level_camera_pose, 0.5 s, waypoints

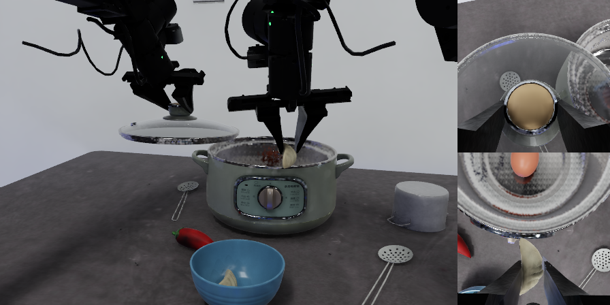R 89 135 577, 6 95 30, 100 -8 4, 20. L -97 102 770, 32 77 55, 87 -1 -49, 47. Camera 306, 0 24 97, 100 0 0
R522534394506595530600492504020 L476525442532577555587499451047

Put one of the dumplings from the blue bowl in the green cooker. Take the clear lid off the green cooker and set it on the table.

R531529423502585552589474538000 L440524455514573567598499480001
